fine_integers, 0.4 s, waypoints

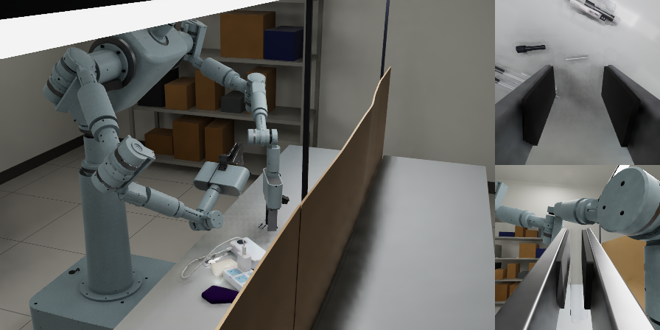R 389 -80 300, 8 88 47, 99 -10 1, 9. L 493 -49 35, -2 0 -100, 43 -90 -1, 42. Camera 1001 -1676 867, -32 88 -34, 94 34 0
38851,-8048,29985,-8910,-8209,-14938,946,49257,-4905,3483,-30618,-6929,241,4170

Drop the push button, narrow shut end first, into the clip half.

38858,-8050,29992,-8911,-8206,-14934,348,49540,-4430,3545,-31403,-744,178,4224
